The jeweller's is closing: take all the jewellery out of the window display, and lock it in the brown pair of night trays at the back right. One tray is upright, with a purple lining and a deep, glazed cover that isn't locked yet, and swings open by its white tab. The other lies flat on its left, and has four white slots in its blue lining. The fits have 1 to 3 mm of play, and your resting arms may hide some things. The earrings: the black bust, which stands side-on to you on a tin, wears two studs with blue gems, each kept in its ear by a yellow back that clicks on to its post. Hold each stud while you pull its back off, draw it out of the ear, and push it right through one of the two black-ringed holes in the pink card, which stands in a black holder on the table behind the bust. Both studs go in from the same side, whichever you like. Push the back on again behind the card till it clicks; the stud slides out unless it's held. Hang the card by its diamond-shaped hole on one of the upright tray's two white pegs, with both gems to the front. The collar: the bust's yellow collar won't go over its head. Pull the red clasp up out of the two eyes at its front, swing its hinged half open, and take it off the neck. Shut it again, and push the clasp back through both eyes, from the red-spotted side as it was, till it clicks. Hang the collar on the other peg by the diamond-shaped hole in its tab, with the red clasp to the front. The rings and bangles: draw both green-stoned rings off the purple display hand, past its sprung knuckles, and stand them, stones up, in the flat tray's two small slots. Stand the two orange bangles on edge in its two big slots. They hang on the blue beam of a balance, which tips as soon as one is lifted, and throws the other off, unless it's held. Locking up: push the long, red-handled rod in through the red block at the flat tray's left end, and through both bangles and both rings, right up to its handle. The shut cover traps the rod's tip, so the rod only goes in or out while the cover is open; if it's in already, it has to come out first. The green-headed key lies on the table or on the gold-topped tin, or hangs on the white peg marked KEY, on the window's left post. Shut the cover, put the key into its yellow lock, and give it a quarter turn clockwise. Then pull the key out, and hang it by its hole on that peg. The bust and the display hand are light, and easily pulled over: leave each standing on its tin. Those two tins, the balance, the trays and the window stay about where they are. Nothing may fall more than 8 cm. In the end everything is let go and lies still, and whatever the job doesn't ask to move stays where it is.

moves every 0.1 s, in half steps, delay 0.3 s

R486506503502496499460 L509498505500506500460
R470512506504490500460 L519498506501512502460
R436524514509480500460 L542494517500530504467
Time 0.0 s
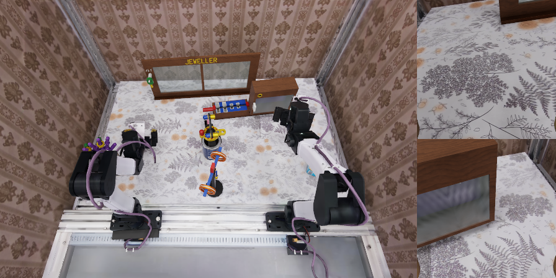C560 R580694396523549584596501473093 L415719394490539591599514505093

R409530523515472499480 L563492525501546506486
R391530531521466498489 L576488532502556508493
R385524534526464498500 L582486535504558507500
R388512539531464500500 L581484534504558507500
R388504539534464501500 L581486529502558508500
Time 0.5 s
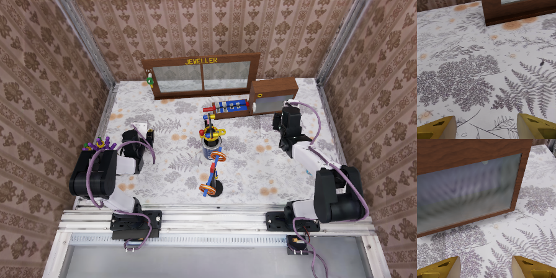C560 R570702396514550586599500483034 L420719396500540592599515493041

R410490535532470502500 L583488528502560508500
R430482530530476501500 L587490527502562508500
R460468522525486501500 L589494523500564509500
R477468516521492501500 L590494520499564507500
R487474511514496502500 L591494518499564507500
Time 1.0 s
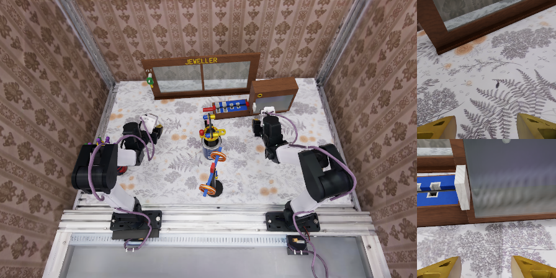C560 R549712400494543590600500506034 L432717402528539588591519463041

R491482509512496501500 L590496516499564507500
R492488506509498500500 L590500511499564507500
R493490504506498499500 L589500510499564507500
R493492504506498499500 L586502507496564506500
R493492504504498500500 L582502504496562506500
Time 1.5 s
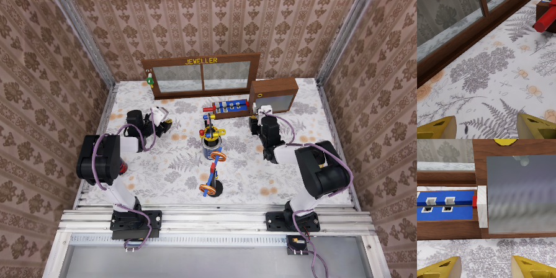C560 R547710402491536593600501509034 L446714409554539574572523435041

R493492504504498500500 L580504501496562506500
R493492504504496500500 L581508496494562505500
R493492504504498500500 L582508495494564505500
R493492504 L584508494492566506500
R495492503 L569510486491556504500
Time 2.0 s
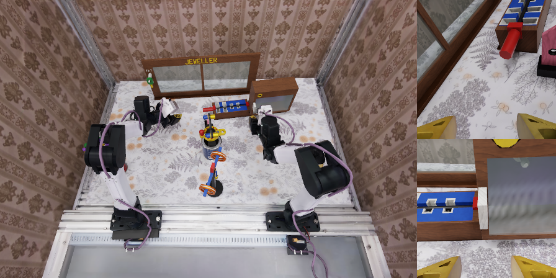C560 R547710402491536593600501509034 L460712415574541553545528415041

R495492503 L556512477487546502500
R493492504 L532518466487532500500
R493492504 L520518468486522498500
R493492504 L513514471487514497500
R493492504504498500500 L513510480491512495500
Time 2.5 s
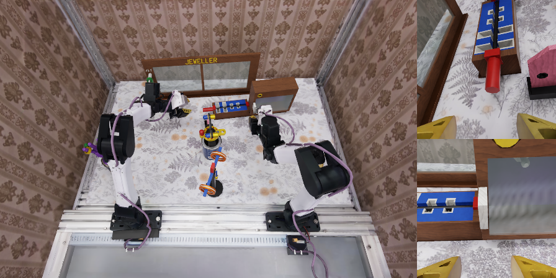C560 R546710402491536593600501509034 L472710419584544530517531406041

R493492504504498500500 L513506485493510495500
R495492503 L514504487493510495500
R495494503 L514504487493508495500
R497494504 L512504488493508495500
R499496503 L512504488493508495500
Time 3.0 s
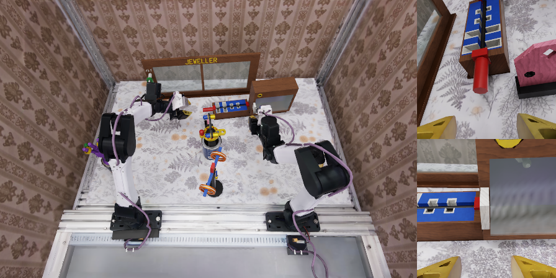C560 R546709402491536593600501510034 L473712417585546526513529405041

L512504488493508495500
L512504488493508495500
L512504488493508495500
L511504490494508496500
L509502491496506497500
L506500495
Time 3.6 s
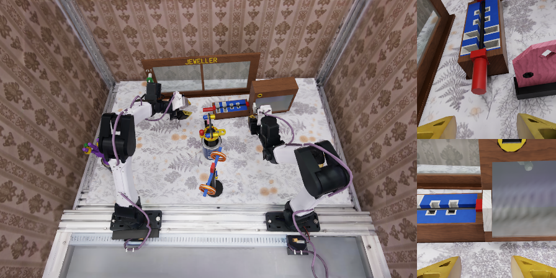C560 R546709402490535593599501510034 L473712417586546524512528405041

L505498496
L503500496
hold
hold
hold
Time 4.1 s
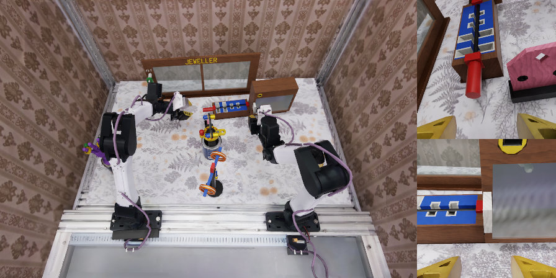C560 R546709402490534593599500510034 L474712415587545521510526404041

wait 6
R498492505
R499484512
R499484512
R498486510
R498494505
hold
hold
R499496503
hold
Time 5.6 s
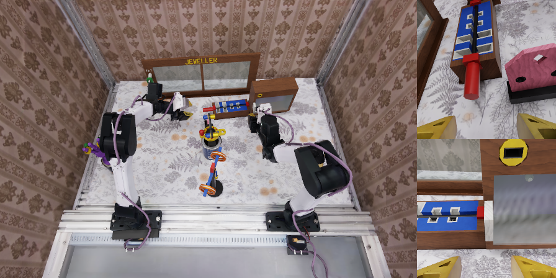C560 R545707403490533594599501510034 L474712415587545521510526404041

hold
hold
R501496502
R501496502
R500496500
R500496500
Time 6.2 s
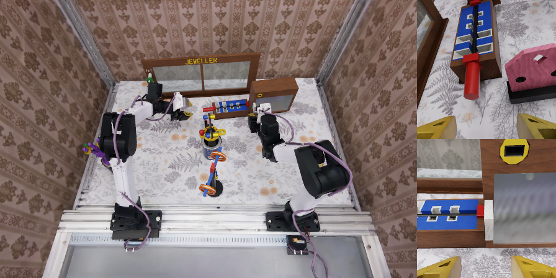C560 R545707404490534593599500510034 L474712415587545521510526404041

R500494500
R500494500
R500494500
R500494500
R500494500
R501494502
R501494502
R500492500
R500494500
R500494500
R501492502
R501492502
R500496509503502501500
R502498517
R501500524
R502506528
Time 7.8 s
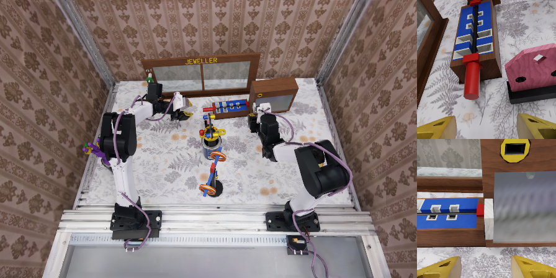C560 R545707404490535593599500510034 L474712415587545521510526404041

R503506525
R503504523
R501502520
R501500520
R502502521
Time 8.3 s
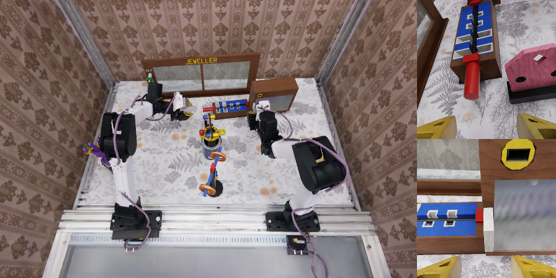C560 R545708408491535593600500510034 L474712415587545521510526404041

R503500521
R503498516
R503496510
R502496508
R502496508
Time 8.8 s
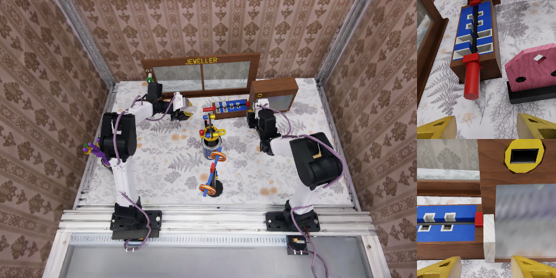C560 R545709410491536593600500510034 L474712415587545521510526404041

R502496508
R502496508
R502496508
R502496508
R502494508507500501500
R502494508507500501500
R503494505
R502494504
R502496504
R504498503
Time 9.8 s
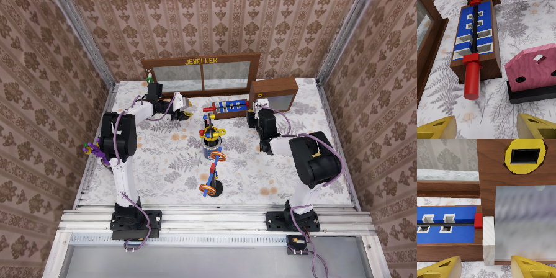C560 R545709411491535593599500510034 L474712415587545521510526404041

R504498503
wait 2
R502500508
R502502513
R500504518
R499502521
R497500521
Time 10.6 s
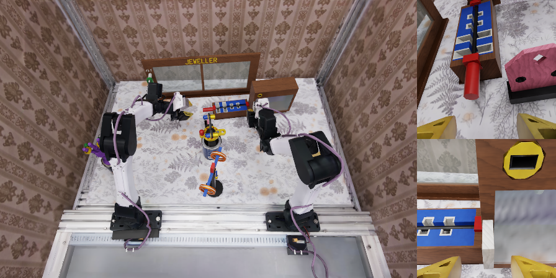C560 R545709411491534594600500510034 L474712415587545521510526404041

R498500519
R500500518
R500502518
R501500515
R500498509
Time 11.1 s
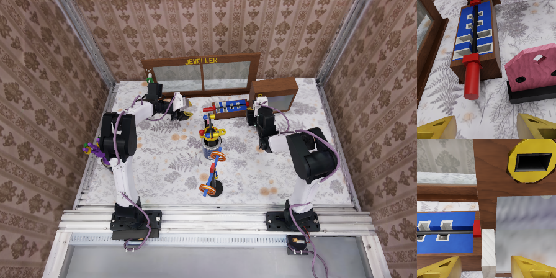C560 R544711415491534594600500510034 L474712415587545521510526404041

R500496504
R502496504
R502496504
R502496504
R502496504
R500496504
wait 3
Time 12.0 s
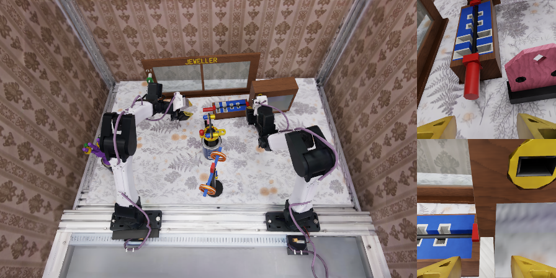C560 R544711416491534594600500510034 L474712415587545521510526404041

hold
hold
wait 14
R499500498500500500466
R499500498500500500466
R502500499500500500488
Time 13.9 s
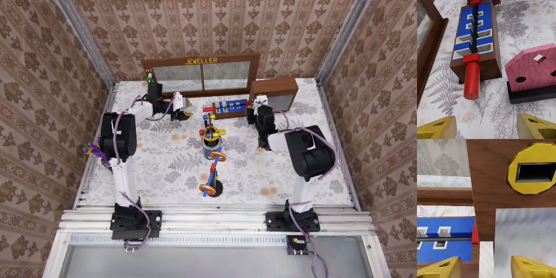C560 R544711417491533594600500510034 L474712415587545521510526404041

R499500498498500501492
R499500498498500501492
R499500498498500501492
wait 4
R503502492498496501492
R507502483498490501492
R515502463497478499492
R525504443497466499492
R533506430497460499492
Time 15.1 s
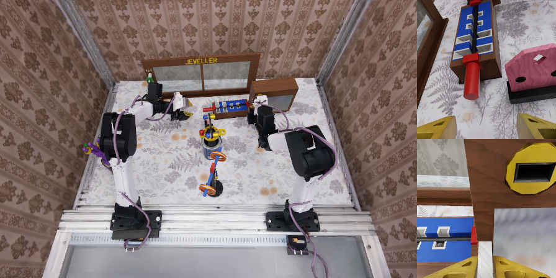C560 R544711417491533594600500510008 L474712415587545521510526404041

R534506428499456498492
R537506430499456498492
R539506430499456498492
R541506433497456499492
R539504439497460499492
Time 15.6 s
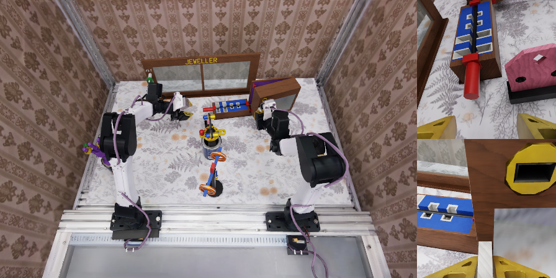C560 R550711409471533590595500531008 L474712415587545521510526404041

R528504448497468499492
R522504454497474499492
R518504460497478499492
R520504463497480499492
R515504468497482499492
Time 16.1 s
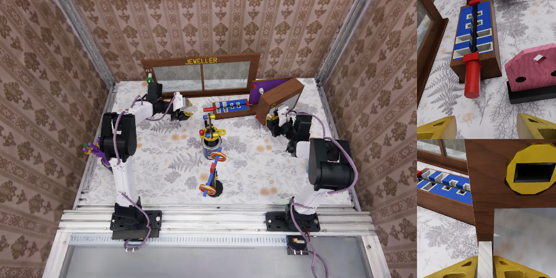C560 R559711400450533580585500553008 L474712415587545521510526404041

R513502471496484500492
R508502476496488500492
R506502477497488499492
R508504476497488499492
R510504475497488499492
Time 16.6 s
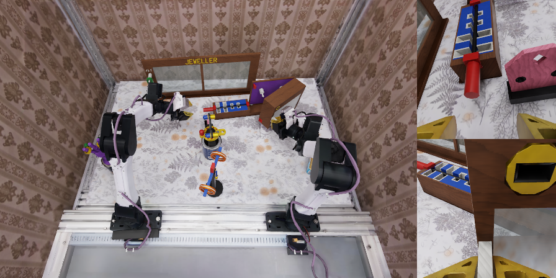C560 R563711397443533575579500561008 L474712415587545521510526404041

R505504478497490499492
R500504482497492499492
R497502486
R496502487
R496502487
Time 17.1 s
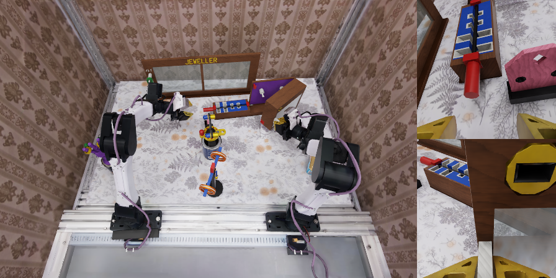C560 R565711395439533572576500565008 L474712415587545521510526404041

R496502487
R494502487
R494502487
R494502487
R494502487
R494502487
R495502489
R495502489
R496504491
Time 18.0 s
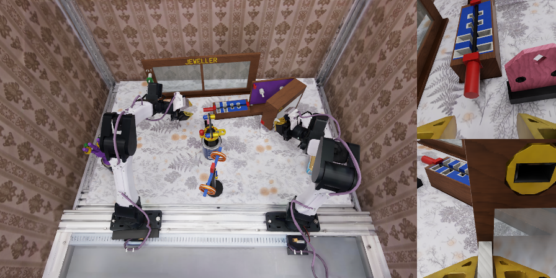C560 R566711395438533571576500565008 L474712415587545521510526404041

R494502492
R494502492
R494502492
R494502492
R494502492
R495502494
R496502495
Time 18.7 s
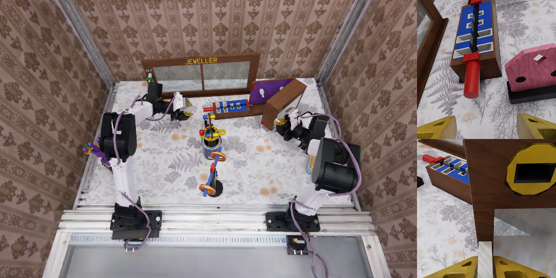C560 R566711394438534571575500566008 L474712415587545521510526404041

R496502497
R496502497
R496502497
R496502497
R496502497499500503518
R496502497499500503518
R498502496499500503515
hold
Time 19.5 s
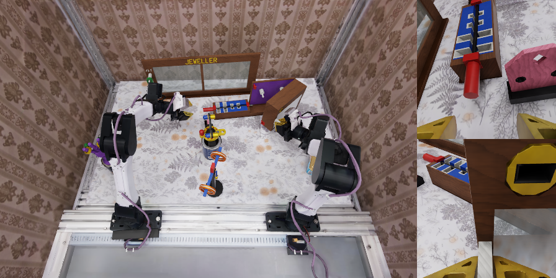C560 R566711394438534571575500566009 L474712415587545521510526404041

hold
hold
hold
hold
hold
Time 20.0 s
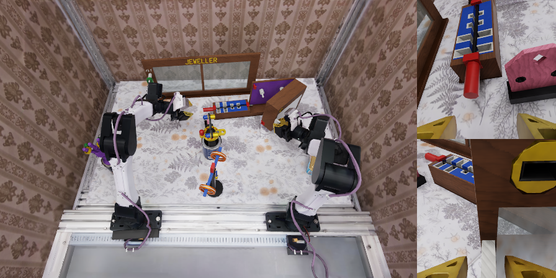C560 R566711393438534570575500566025 L474712415587545521510526404041

hold
R500496504
R500496504
R501496502
R501498502
hold
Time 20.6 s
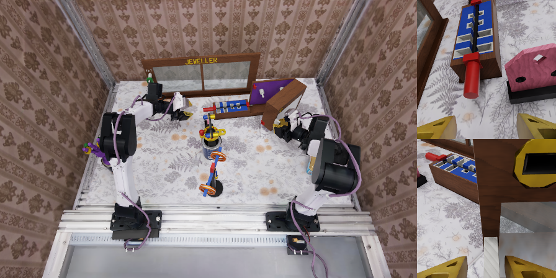C560 R565711393438534570575501566025 L474712415587545521510526404041

R507494496
R515492490
R523482475499502498500
R533480464495502498500
R509474460483508493500
R481474465471514490500
R458470474460522486500
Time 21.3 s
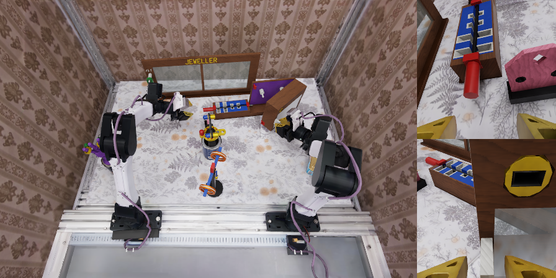C560 R568708392438533572576499565025 L474712415587545521510526404041

R455472482454530483500
R466476490448538481500
R476482492444544481500
R479490503442548477500
R479494512441550475500
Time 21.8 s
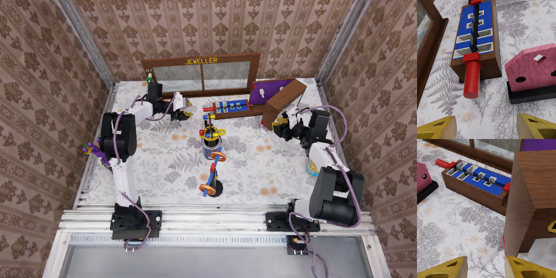C560 R560697386445544570579501562025 L474712415587545521510526404041

R479500530443552475500
R484514544442554473500
R489526554444552472500
R494526561448548472500
R504528567458542474500
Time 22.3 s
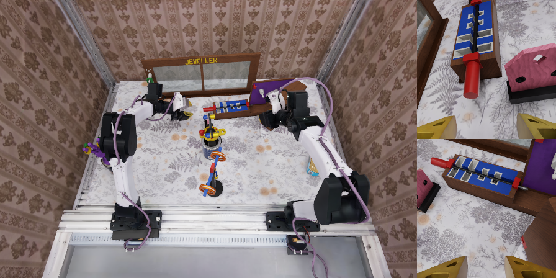C560 R547688390461567564588507546025 L474712415587545521510526404041

R509530569464534477500
R517534548472526478500
R516534550475522481500
R512532556477518480500
R509528554480516483500
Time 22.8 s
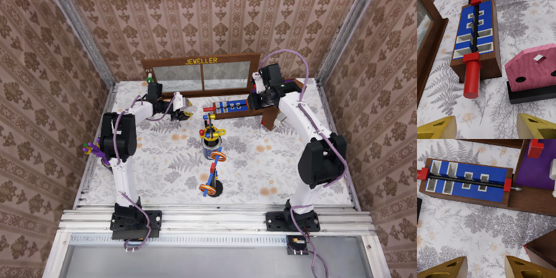C560 R541688405479583552596508526025 L474712415587545521510526404041

R530534548482514482500
R550540538480512483500
R568534534483510484500
R580536527484510486500
R583538484480510486500
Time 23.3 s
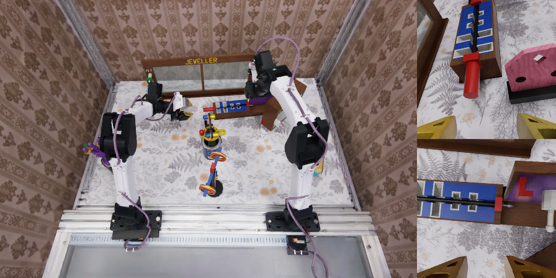C560 R540690417486587547598506519025 L474712415587545521510526404041

R575534452475508486500
R568532429474508488500
R569514415479510488500
R578498415487514491500
R585494423491518491500
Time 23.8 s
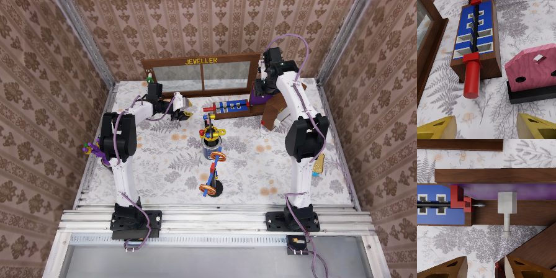C560 R552695418492592539599505511025 L474712415587545521510526404041

R589498436496520491500
R591500449498520492500
R594502460498522492500
R599500469498522492500
R600498477498522492500
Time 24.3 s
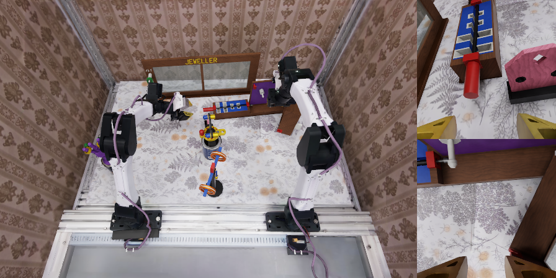C560 R565694404496594534600504501025 L474712415587545521510526404041

R601500479498522492500
R600498486498520492500
R600498491498520492500
R588498497498516492500
R576498505498512492500
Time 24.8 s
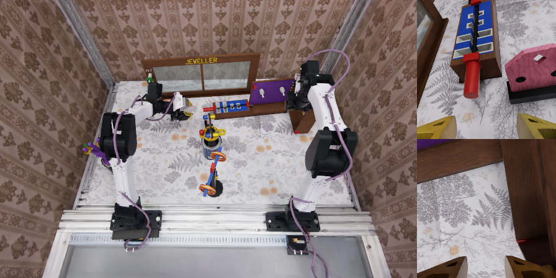C560 R583694399501594534599504485025 L474712415587545521510526404041

R563498511498510492500
R557504516496508493500
R554514516492506493500
R554518514490506494500
R541520507488504495500
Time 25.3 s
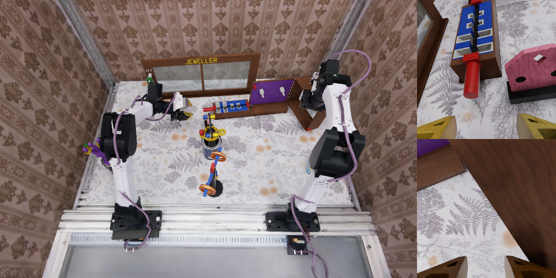C560 R596692399506593537596504474025 L474712415587545521510526404041

R529520499488502495500
R506506490487498495500
R495490485487496495500
R482466478488494495500
R473452473488492495500
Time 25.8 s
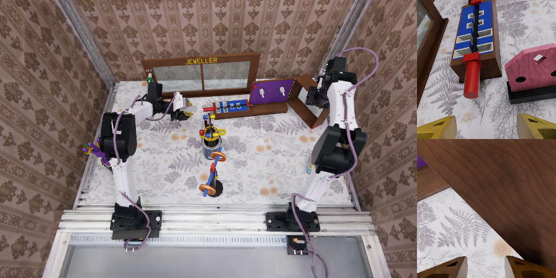C560 R602691402508592538595504470025 L474712415587545521510526404041

R472456471488490495500
R476460469488492495500
R490480471488496495500
R497488475488498495500
R502492481491498495500
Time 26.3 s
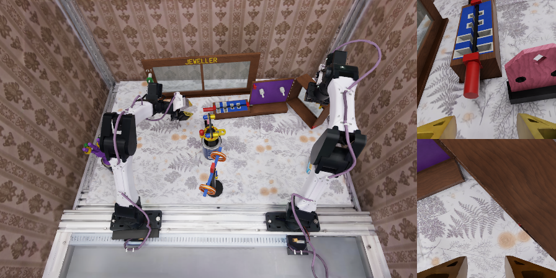C560 R598683400506593537596504474025 L474712415587545521510526404041

R502492486493498495500
R504492489495498494500
R504494489495498494500
R505492491495498494500
R505494491495498494500
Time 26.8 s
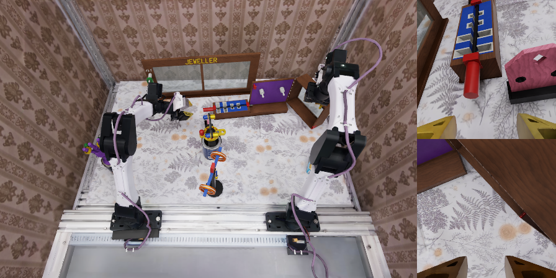C560 R597683398506593535596504474025 L474712415587545521510526404041

R505492491495498494500
R505494491495498494500
R505494491495498494500
R505494491494498492500
R505494491494498492500
R505494491495498494500
R505494491495498494500
R505494491495498494500
R505494491495498494500
R505494491495498494500
R505494491495498494500
R505494491495498494500
R505494491495498494500
R504496494495498494500
R504502494495498494500
R505506496496500495500
R505508497496500495500
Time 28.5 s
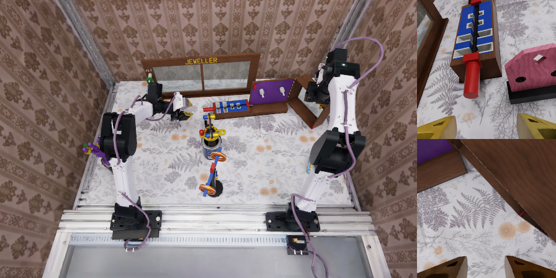C560 R597681398506593535597504474025 L474712415587545521510526404041

R505508497
R505508497
R489506501498498496474 L515510517509498505500
R473504504500496496475 L530522534519498506500
R446502509502492495491 L539530548527498509500
R428500513505490496500 L540532554529496510500
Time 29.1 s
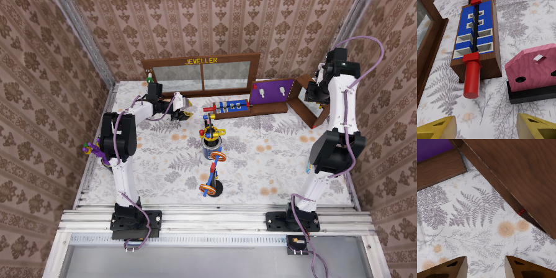C560 R596681397506594535597503475017 L474712415587545521510526404041

R427496514507492496500 L531524558529492510500
R428494517510494497500 L516506550526492507500
R431494523512496497500 L507494541521492506500
R430498525512496497500 L500492531515494504500
R452500521512500497500 L499494525513494503500
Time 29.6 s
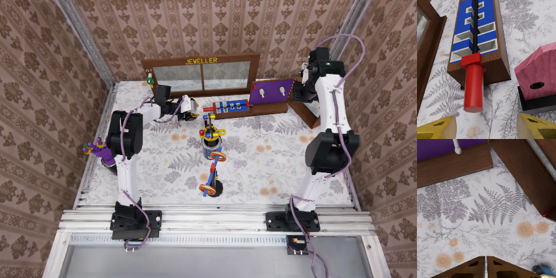C560 R582681399503594535599502486000 L481719419585546524507535407041

R452506524512500497500 L500496522510496502500
R449508527512500497500 L499496521510496502500
R443506530512498497500 L498498519507496501500
R433510535512496497500 L498498519508496503500
R433518540512496497500 L500498518507496501500
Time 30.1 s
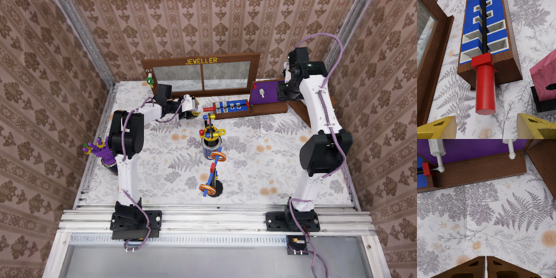C560 R568681402500592539600502494000 L482718422585546527508539408041

R434526543512496497500 L500498518507496501500
R436542551510498497500 L500498518507496501500
R437558558507498496500 L500498518507496501500
R448564557505500497500 L500498518505496502500
R453574559505500497500 L499500516505496502500
